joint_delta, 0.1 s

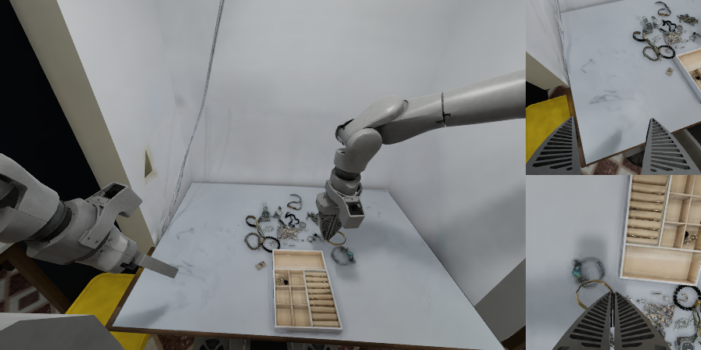R joints 25 -46 -127 -103 -20 37 53, 222 -178 70, 9 0 -100, -10 100 0, 3. L joints 154 75 -73 -143 -132 65 48, 62 274 145, 38 -14 -91, -35 -94 0, 119. Base. Camera -236 23 577, 85 0 -53, 1 -100 2

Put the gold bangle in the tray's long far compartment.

R501510500450517451521497 L500500500500500500500499 B500500500
